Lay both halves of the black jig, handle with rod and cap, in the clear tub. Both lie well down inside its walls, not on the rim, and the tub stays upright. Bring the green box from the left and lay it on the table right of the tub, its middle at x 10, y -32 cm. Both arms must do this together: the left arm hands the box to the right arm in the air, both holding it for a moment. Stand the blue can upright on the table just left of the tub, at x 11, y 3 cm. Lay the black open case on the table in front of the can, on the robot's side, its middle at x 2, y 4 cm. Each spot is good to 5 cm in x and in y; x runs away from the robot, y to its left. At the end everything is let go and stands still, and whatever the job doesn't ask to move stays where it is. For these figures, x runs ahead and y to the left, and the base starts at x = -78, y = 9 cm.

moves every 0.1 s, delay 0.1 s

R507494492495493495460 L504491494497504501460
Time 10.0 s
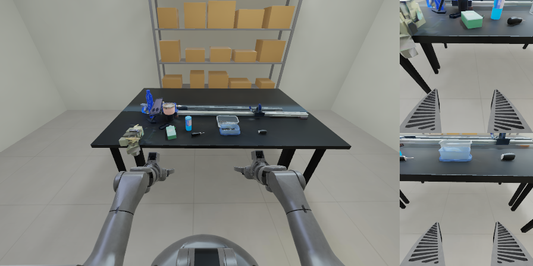C533 R563663408500564577600499501119e554604262 L447666407500566575600500500118e435603262 E500533

R514488484490486489460 L507482488495508503460
R525480481488482485460 L508474486494510504471
R530477479487480485477 L507473484493511504495
R531478482490482487487 L504479489496508502500
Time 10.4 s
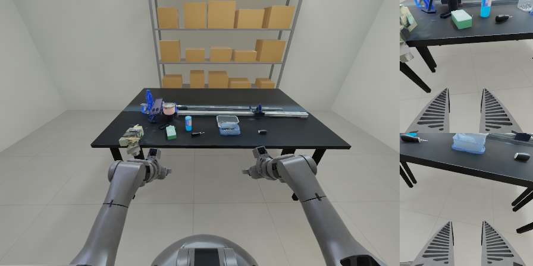C533 R566660400493576565596488524059e569602266 L451660401505572569599504488072e431602264 E500533

R528480487492484489500 L502486495498505501500
R525481484491482490500 L505491494497504501500
R530478482490479490500 L505489494497505501500
R537472478489473489500 L506485492497507501500
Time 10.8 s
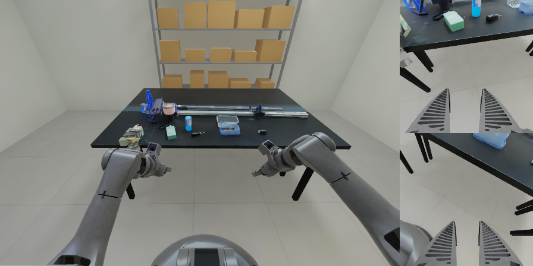C533 R573654391488586550583482552052e594591273 L452654398509575565598505481070e424599268 E500533

R542467476488468489500 L506482490497508502500
R547463478489467491500 L500477485494509505500
R546460481490467493500 L499469480492512506500e424427534
R537466485493471496500 L500454470490519506500e421404539
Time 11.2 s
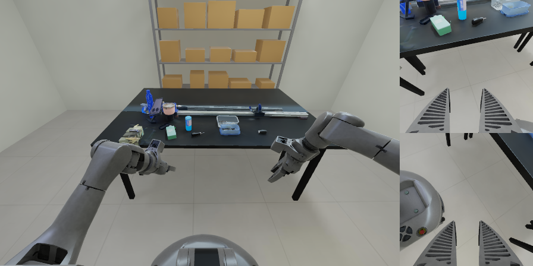C533 R584645377479595523547489588052e617568277 L459649395517577562595503470070e411589272 E500533

R528471488495476499500e512470507 L500442462488525507500e424385540
R521481488495481500500e511469506 L498433458489528507500e433376535
R517479495498485501500 L492428459490527506500e448377525
R514477502500488501500 L484436478495519504500e468408511
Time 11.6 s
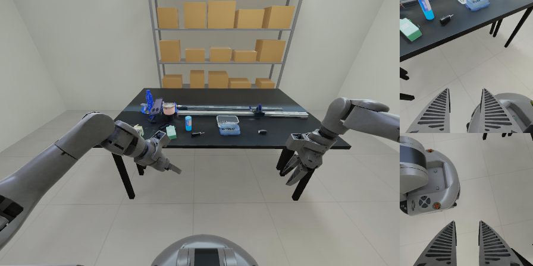C533 R593639368476597504515499599052e622556280 L468636379532585542581499441070e392563284 E500533

R512480502500490501500 L487451500501510502500
R507481508502495501500 L498478500501505501500
R503485511503499501500 L498493500
R500495503
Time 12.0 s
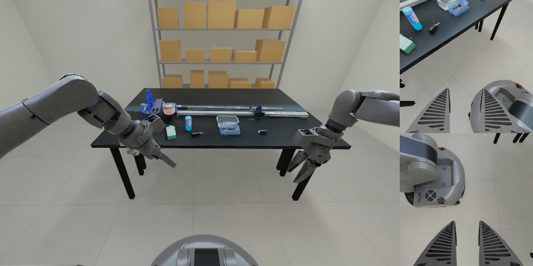C533 R597635367474597500504501600052e624547282 L466621376535587535571499430070e385542287 E500533

hold
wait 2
B505499500
B510499500
B515499500
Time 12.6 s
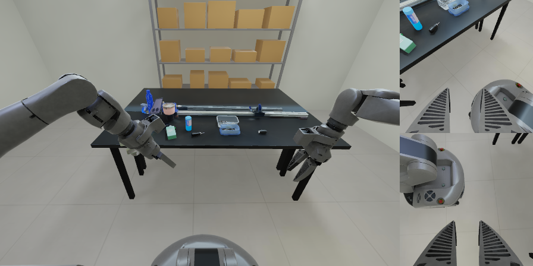C533 R597633368474597501504500600052e624547282 L465621376535587535571500430070e385541287 E500533

B519498500
B521498500
B522497500
B522497500
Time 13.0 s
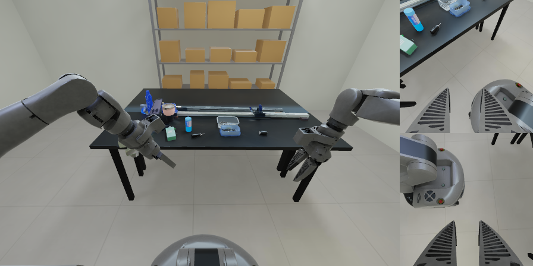C533 R598632370474596501503500600052e626546284 L466619376535587536572500431070e388540286 E500533

B522497500
B522496500
B522496500
B522496500
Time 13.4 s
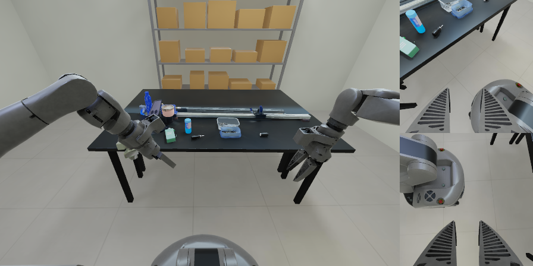C533 R602632372474596501502500600052e631546286 L470619378534587536572500431070e392540288 E500533

B522496500
B522496500
B522496500
B522496500
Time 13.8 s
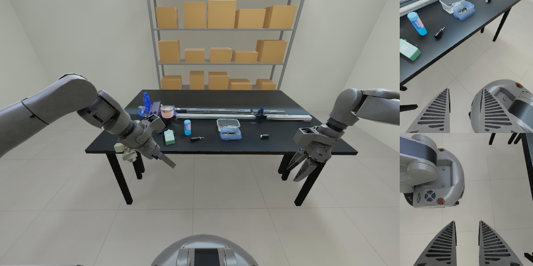C533 R601632369474596501504500600052e628546283 L469619377535587535571500430070e389540288 E500533

B522496500
B522497500
B522497500
B522497500
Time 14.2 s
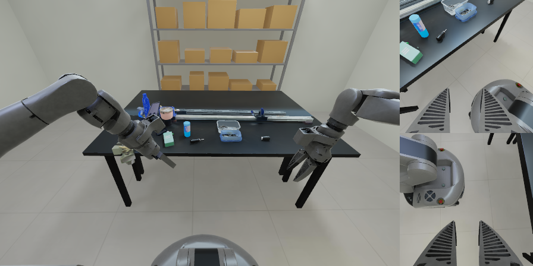C533 R602631370474596501503500600052e630545284 L470618376535587536572500431070e391539286 E500533

B522496500
B522496500
B522496500
B522496500
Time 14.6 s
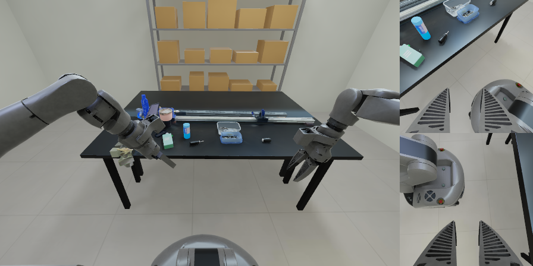C533 R597632370474596501504500600052e624546283 L466620378535587535571500429070e385540289 E500533

B523496500
B523496500
B523496500
B522496500
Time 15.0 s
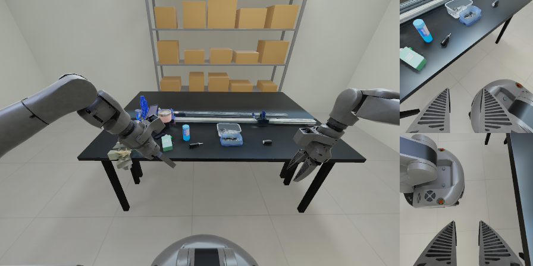C534 R598634368474596501504500600052e626547282 L467621375535587535571500430070e387542286 E500533

B522496500
B522496500
B522496500
B522496500
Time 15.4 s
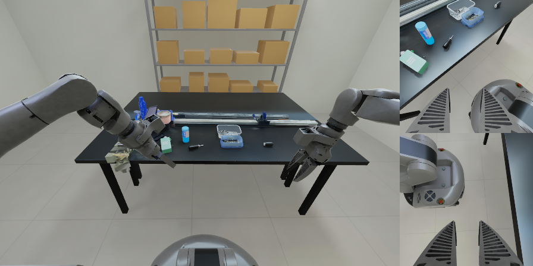C532 R599629370474596501504500600052e626543284 L467617379535587535571500429070e387537290 E500533

B522497500
B522497500
B522497500
B522496500
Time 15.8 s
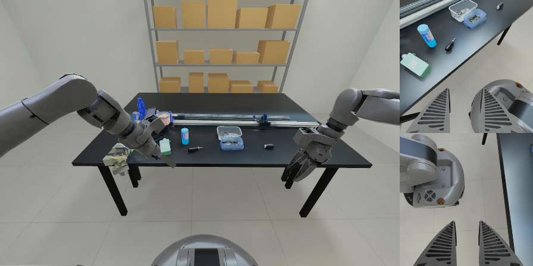C533 R599631370474596501504500600052e627545284 L467618377535587535571500430070e388539288 E500533

B522496500
B522496500
B522496500
B522496500
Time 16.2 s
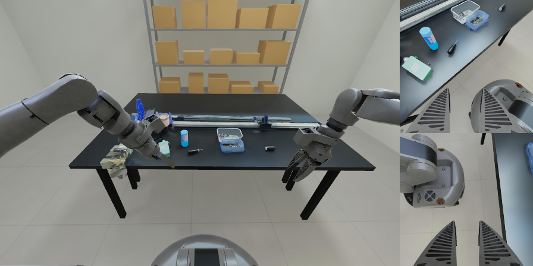C533 R598632371474596501503500600052e627546286 L467620377534587536572500431070e388540287 E500533

B522496500
B522496500
B522496500
B522496500
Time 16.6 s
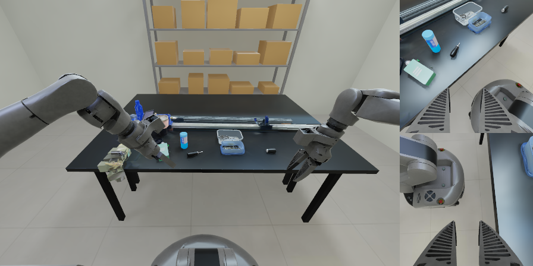C533 R599632370474596501504500600052e626546284 L467619377535587535571500430070e387540288 E500533

B523496500
B523496500
B523497500
B522497500
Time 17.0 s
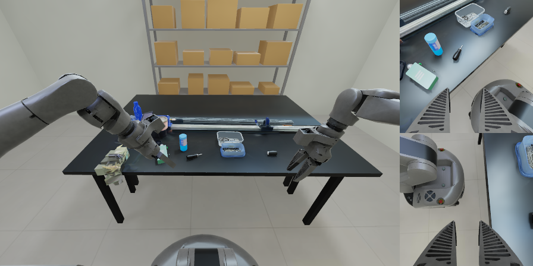C533 R600634375474596501504500600052e627548289 L468621382535587535571500430070e388542293 E500533

B522497500
B522496500
B522496500
B522496500
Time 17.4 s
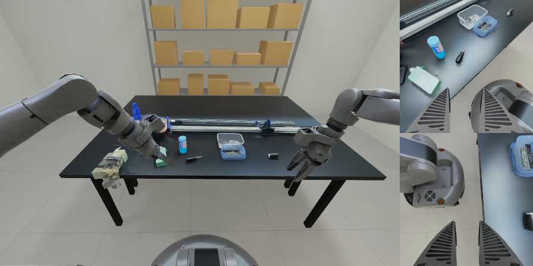C532 R601634371474596501504500600052e628547285 L469621379535587535571500430070e389542291 E500533

B522496500
B522496500
B522496500
B522496500
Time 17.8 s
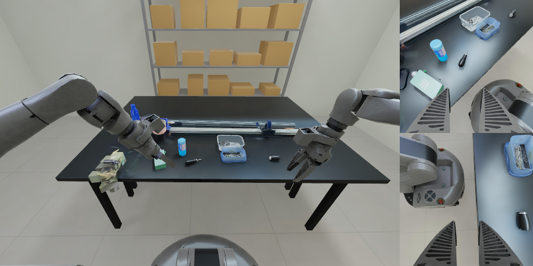C533 R600632375474596501503500600052e628546290 L468619382535587536572500431070e389540292 E500533

B522496500
B522496500
B522496500
B522496500
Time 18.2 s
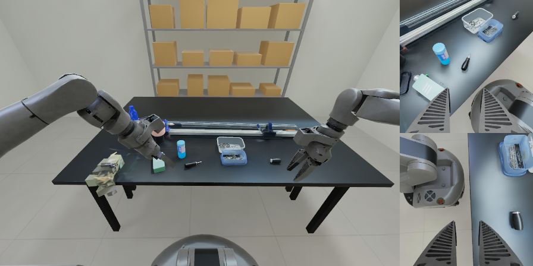C533 R598628372474596501504500600052e625542286 L466615380535587535571500430070e386536291 E500533

B522497500
B522497500
B522497500
B522496500
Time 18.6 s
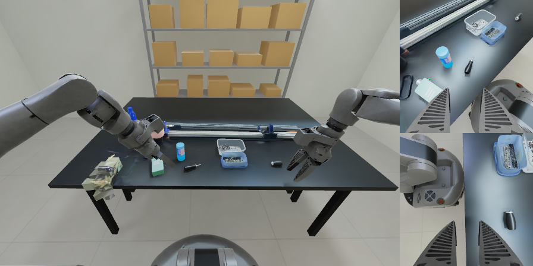C533 R598631369474596501504500600052e625545283 L466619377535587535571500430070e386539288 E500533

B522496500
B522496500
B522496500
B522496500
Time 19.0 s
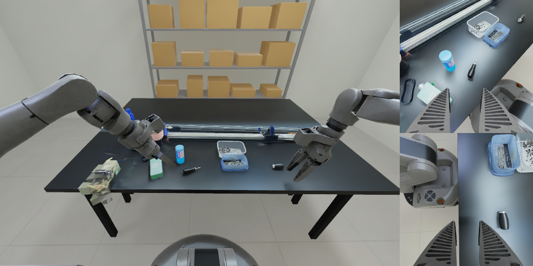C534 R598634372474596501503500600052e626548286 L467621378535587536572500430070e387542289 E500533

B522496500
B522496500
B523496500
B523496500
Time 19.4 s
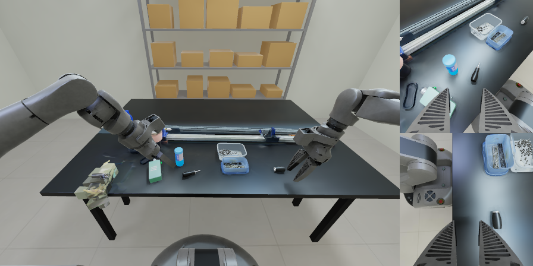C533 R600636372474596501503500600052e628550286 L468623378534587536572500431070e390544288 E500533

B523496500
B522496500
B522496500
B522497500
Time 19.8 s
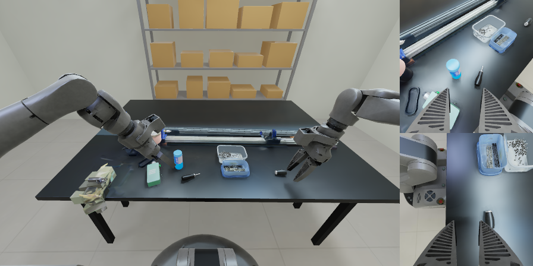C534 R602632367474596501504500600052e630546282 L470620375535587535571500430070e391540285 E500533

B522497500
B522497500
B522496500
B522496500
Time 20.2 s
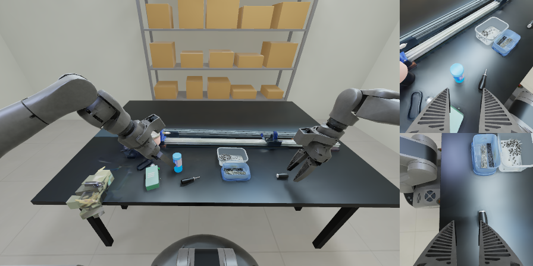C533 R600632369474596501504500600052e628545284 L468619377535587535571500430070e389540287 E500533

B522496500
B522496500
B522496500
B522496500
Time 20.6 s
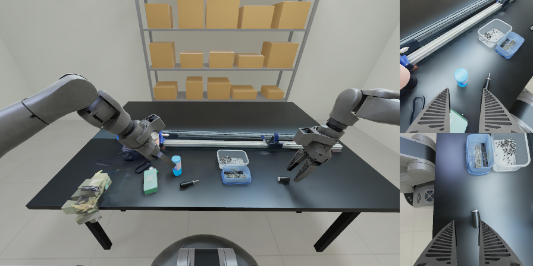C533 R596632371474596501503500600052e625546286 L464619377534587536572500431070e386540287 E500533

B522496500
B522496500
B522496500
B522496500
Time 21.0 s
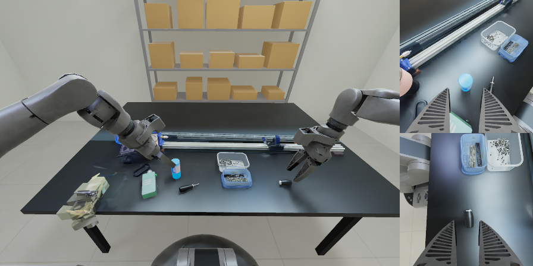C533 R597632372474596501503500600052e625546286 L465619379535587536572500430070e386540289 E500533

B517497500
B513497500
B508498500
B505498500
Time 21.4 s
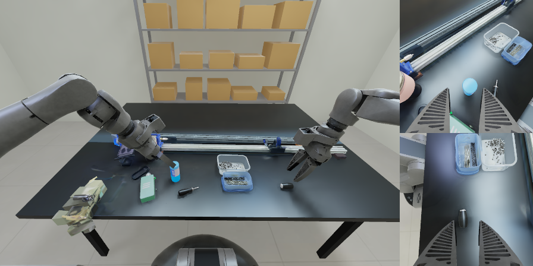C533 R597634369474596501504500600052e624547283 L465621378535587535571500429070e385542289 E500533

hold
hold
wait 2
R499510493 L505508497501501499500
R498520486500498499500 L510516493
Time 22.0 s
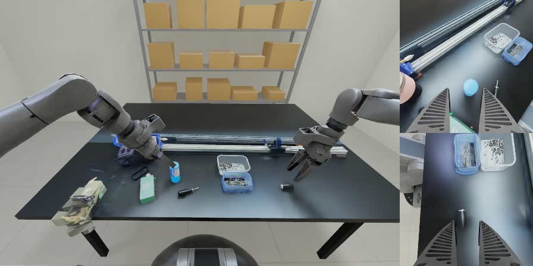C533 R596634369474596502504499600052e624548283 L465621378535587535571500429070e385542289 E500533

R496527487 L513523497
R495528494 L512525505e505500509
R495523498 L511518509e504494510
R496518498 L505504515
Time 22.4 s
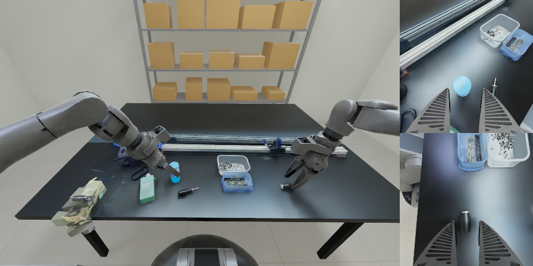C533 R595643366474597501503499600052e624549281 L470632375536587534569499428070e386544290 E500533

R497513499e499498502 L504503511
R498511498e500496502 L503505507
R498498507 L503501504e500493503
R498498504 L503499502e500492503
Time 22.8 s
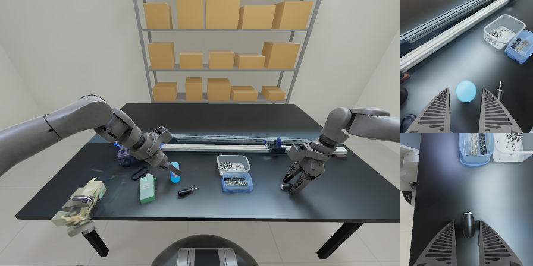C533 R594648365475597500503500600052e624550281 L471634378536587534570500428070e387543291 E500533

R498500501 L500494507
L501497504
L502498502
L501499502
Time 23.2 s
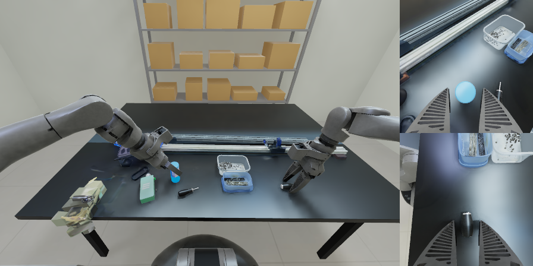C533 R594648366475597501503500600052e624549281 L471634379536587535570500429070e386542292 E500533

L501499501
L502499501
L502499501
L502499501
L502499501
L502499501
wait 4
R500500500500500500460 L500500500500500500460
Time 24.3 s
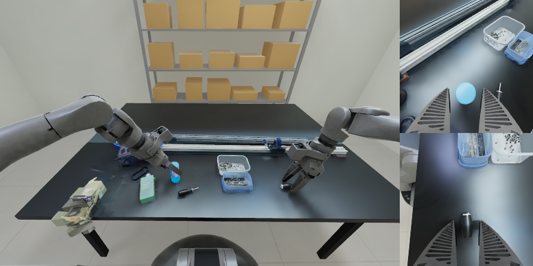C533 R594648366475597501503500600052e624550281 L471633379536586535570500429070e386542292 E500533

R500500500500500500460 L500500500500500500460
R500500500500500500468 L500500500500500500460
R500500500500500500476 L500500500500500500460
R500500500500500500476 L500500500500500500460
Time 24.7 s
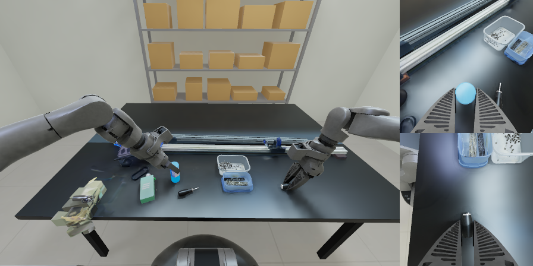C533 R594648366475597501503500600025e624549281 L471633379536586535570500429043e386542292 E500533

R500500500500500500476 L500500500500500500460
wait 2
R498485502 L500490501
R496470503 L501480501
R480462516501504500490 L509474505500504501490
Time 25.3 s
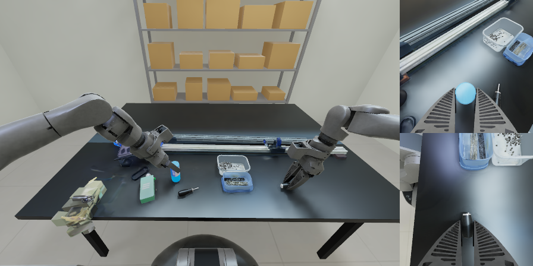C533 R593645365475597500502501600025e623549283 L471631379536586535570499429043e387541293 E500533

R464460528501508500490 L519473507500508501490e511479522
R450468534501508500490 L532478514500513501490e519476532
R444476537501509500490 L540476526502516501490
R441480538501509501490e472490542 L549481525502517500490
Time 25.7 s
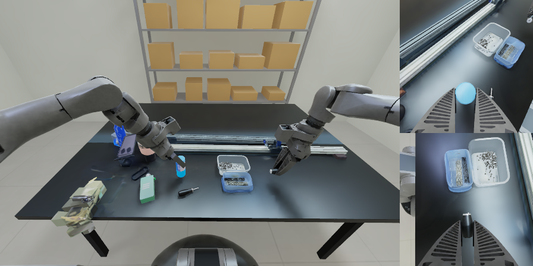C533 R578632375475597503513501599025e619546291 L480625381539588528560499420043e392534301 E500533

R442480539501509501490e467487543 L552486522501518499490
R445483542502508500490 L551492522501518499490
R443492539501508500490 L550495523502518498490
R457514526500506500490 L540505518502514498490
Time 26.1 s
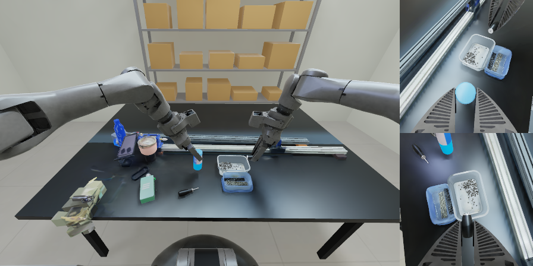C533 R556627391475597507526500597025e606544307 L499623389545587517538499407043e406529315 E500533

R471529517500503500490 L530513513502510499490
R486535505 L516518506501506499490
R493531500e494510500 L507517502
R498523499e499505499 L501516499
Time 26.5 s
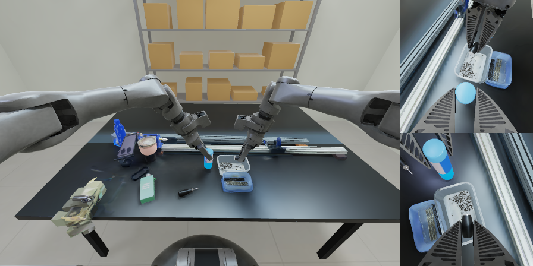C533 R546637397476597508530500595025e595548314 L510628394549586514526500404043e416529321 E500533

R501516501 L500513499
R499511501 L499508500
R499511498 L499506500
R500507498 L499504501
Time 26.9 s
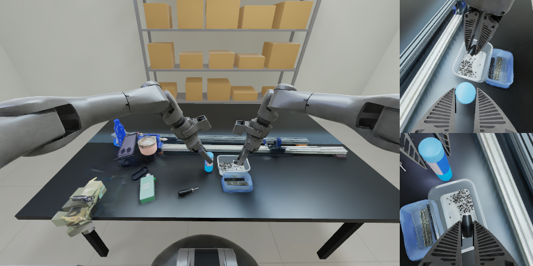C533 R546643397476597508530500595025e594550314 L510632393550586513526500403043e417531321 E500533

R500504499 L499502501
R500503499 L498502501
R500503498 L498502501
R500502498 L498501501
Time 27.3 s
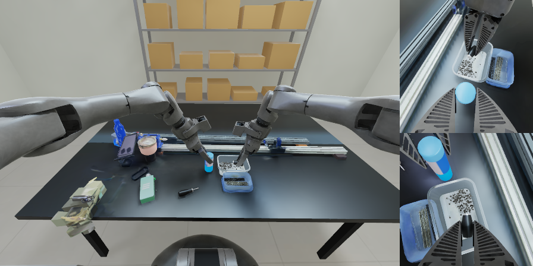C533 R546643397476597508530500595025e594551313 L510632393550586513526500403043e417532321 E500533

R500502499 L498501500
R501502499 L499502500
R501502499 L499502500
R500502499 L498501500
R500502499 L498501501
R500502498 L499501501
R501502498 L498501501
R501502499 L498501500
R501502499 L498501500
R501502498 L498501500
R501502498 L498501501
R501502499 L498501501
R501502499
R501502499
R501502499
R501502499
R501502498
R501502498
R500502499
hold
R501501499500500500518 L500501500500500500522
R500501499500500500518 L500501499500500500522
R500502499500500500516 L500500499500500500520
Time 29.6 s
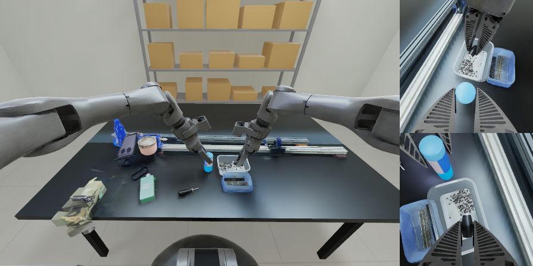C533 R546644397476597508530500595032e594551313 L510633394549586513526500403051e417532321 E500533

R501502499 L501500499500500500505
R501501499
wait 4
R501486499 L496485499
R500471499 L492470498
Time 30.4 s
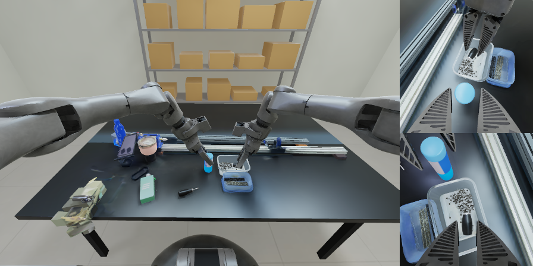C533 R546643397476597508530500595040e594550313 L509632393549586513526500403062e416531321 E500533

R496454499501499500500 L477461496499497501500
R492445498501497500500 L462462494498494502500
R474454488501491500500 L445480493497490503500
R459468478501486499500 L435497492497487504500
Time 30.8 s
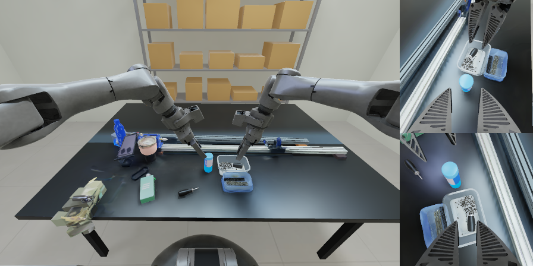C533 R542627394475597506526500597040e596543314 L499620391546587514531499405062e409525316 E500533

R450484470500482498500e491481508 L430510491497485504500
R446492469501481499500e487484510 L431515489496485504500
R442491471502480500500 L430518488496485504500
R442495468501480500500 L431517489497485504500
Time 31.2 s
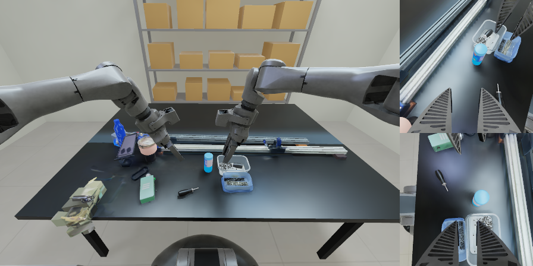C533 R522622382475597500502500600040e593537318 L472623388538591519550498413062e396524306 E500533

R442502467500480500500 L431517489497484504500
R444507468500480500500 L432517489498484503500
R446517468500481501500e471500509 L432517488498485503500
R449526468500482501500e470504508 L432518487498485503500
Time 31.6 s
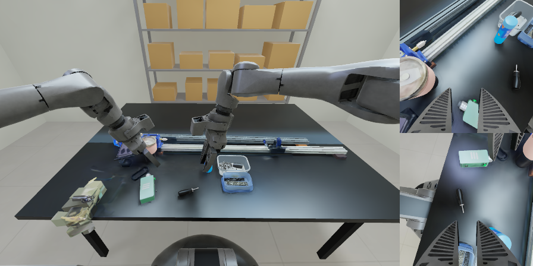C533 R500624368476597493475501597040e583537322 L444629385528593524567499426062e387525295 E500533

R460524479501486501500 L444514491499487502500
R470524484501490501500 L456511493500489501500
R486516491500495500500 L477505497500494500500
R495506497 L492501499
